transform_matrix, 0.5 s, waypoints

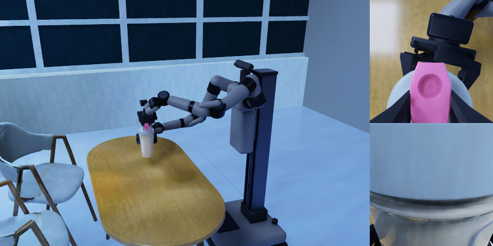R 620 -43 143, 19 98 0, 98 -19 -1, 76. L 621 -54 251, 2 -58 -81, -100 -4 0, 33. Base. Camera 942 1688 900, -29 -89 -34, -95 31 0
right matrix: 0.010 0.982 0.187 0.620 0.002 -0.187 0.982 -0.043 1.000 -0.009 -0.004 0.143; gripper: 0.076
left matrix: 0.031 -0.999 0.025 0.621 -0.811 -0.040 -0.584 -0.054 0.585 -0.002 -0.811 0.251; gripper: 0.033
base: 0.000 0.000 0.000

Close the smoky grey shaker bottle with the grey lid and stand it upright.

right matrix: 0.010 0.983 0.182 0.619 -0.001 -0.182 0.983 -0.038 1.000 -0.010 -0.001 0.145; gripper: 0.034
left matrix: 0.030 -0.999 0.022 0.620 -0.813 -0.037 -0.581 -0.053 0.581 -0.001 -0.814 0.244; gripper: 0.000
